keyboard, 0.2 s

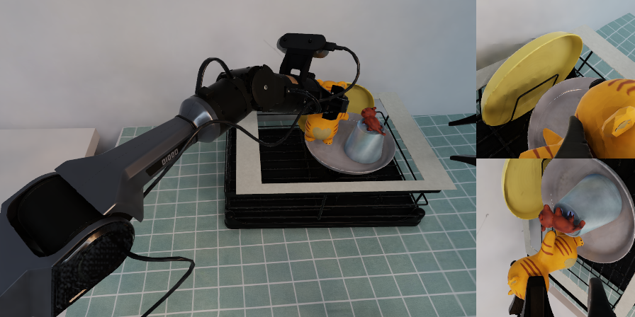R 316 307 300, -42 65 63, 3 70 -71, 43. L 152 329 441, 68 50 54, 70 -22 -68, 55. Camera 577, -3 74 67, 100 4 0

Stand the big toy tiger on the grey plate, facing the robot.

L> d3 f1 i1 x40
